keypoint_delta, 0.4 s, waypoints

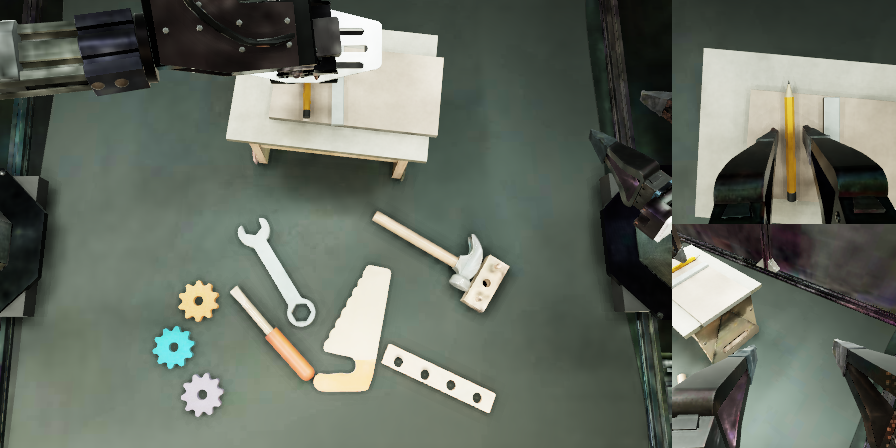R 288 479 204, -55 35 76, 81 -2 59, 60. L -30 542 300, -1 90 43, 100 1 0, 19. Camera 711, 1 98 20, 100 -1 0

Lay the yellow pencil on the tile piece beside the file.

R500500500496500497503500503 L497472500502500502493499501
